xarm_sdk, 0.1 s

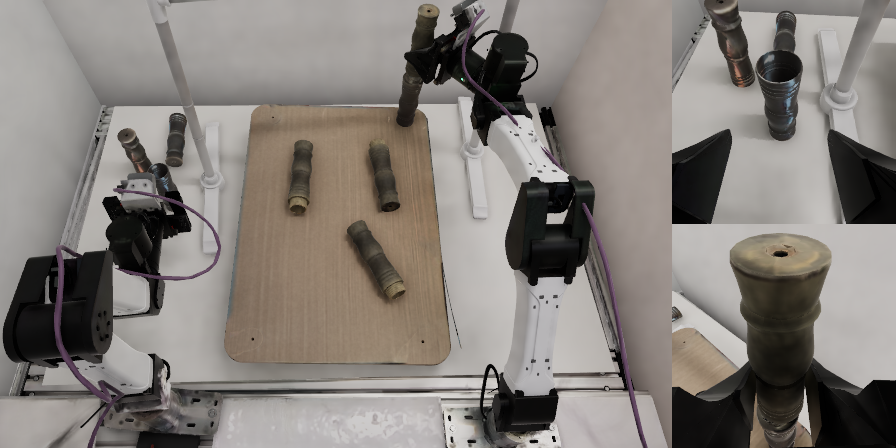R 635 -128 296, 70 71 4, 72 -70 -3, 36. L 370 366 119, 97 17 -15, 17 -99 0, 78. Camera -141 -3 961, 50 1 -87, 5 -100 1
right.set_servo_cartesian([634.9, -128.4, 296.1, -33.6, -87.3, -100.7])
right.set_gripper_position(343)
left.set_servo_cartesian([370.4, 365.9, 119.5, -179.8, -81.1, 9.5])
left.set_gripper_position(743)

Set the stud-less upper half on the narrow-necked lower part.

right.set_servo_cartesian([632.6, -131.2, 284.0, -19.4, -86.6, -116.1])
right.set_gripper_position(0)
left.set_servo_cartesian([370.4, 365.8, 119.6, -179.7, -81.2, 9.4])
left.set_gripper_position(738)
